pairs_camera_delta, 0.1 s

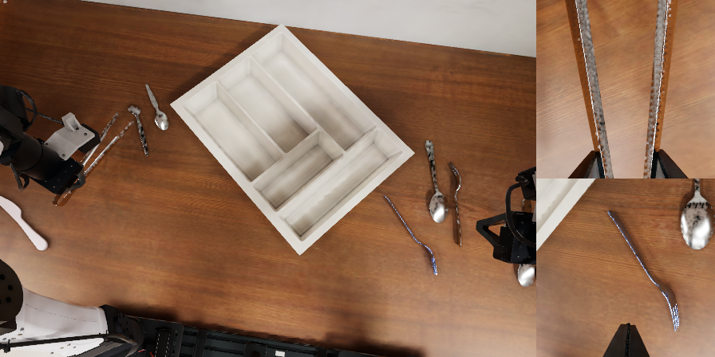R 342 77 543, -27 -6 96, 95 11 28, 0. L -391 1 693, 1 29 96, 85 50 -16, 27. Camera 747, 0 -27 -96

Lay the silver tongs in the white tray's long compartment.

R: position x=+0 y=+0 z=+0 rotation rx=-0.1 ry=+0.0 rz=+0.0 | L: position x=+32 y=-17 z=-32 rotation rx=+3.1 ry=-0.9 rz=+0.7 grip=-27
